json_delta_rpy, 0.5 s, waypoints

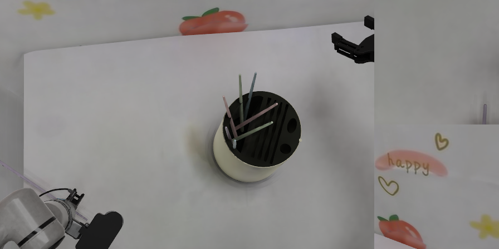R 430 -326 260, 79 21 -58, 27 -96 1, 62. L 254 271 44, 11 12 -99, -71 70 0, 4. Camera 183 34 902, 22 -5 -97, -22 -98 0

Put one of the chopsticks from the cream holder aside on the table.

{"left": {"position": {"x": -2.5, "y": -0.2, "z": -26.2}, "rotation": {"roll": 0.7, "pitch": -0.7, "yaw": -0.4}, "grip": 0.00}}
